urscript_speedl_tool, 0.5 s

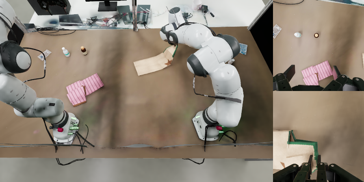R 318 937 880, 26 96 8, 90 -27 33, 13. L -502 598 837, 3 100 6, 99 -4 12, 88. Camera 1099, -2 90 43, 100 2 0

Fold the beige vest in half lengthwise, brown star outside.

speedl(in_tool([-0.001, -0.137, -0.149, -0.26, -0.01, 0.02]), a=5) # right
rq_move(254) # right
speedl(in_tool([0.000, 0.000, 0.000, 0.00, 0.00, 0.00]), a=5) # left
rq_move(0) # left
